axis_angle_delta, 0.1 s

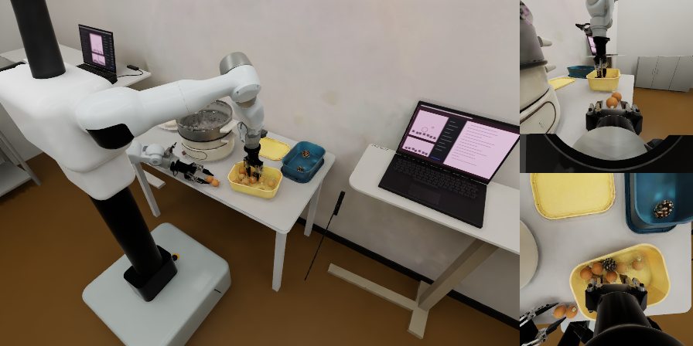R 491 -290 37, 0 0 -100, -5 -100 0, 51. L 374 -110 22, 33 -89 -31, -94 -34 -1, 57. Camera -252 -836 913, 61 42 -68, 57 -82 0

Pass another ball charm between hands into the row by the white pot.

right position: 0.0 0.1 -0.4; rotation: 0.66 -0.40 0.64 0.2; gripper: 5.1
left position: -0.2 0.2 0.6; rotation: -0.59 0.63 0.51 0.4; gripper: 5.8
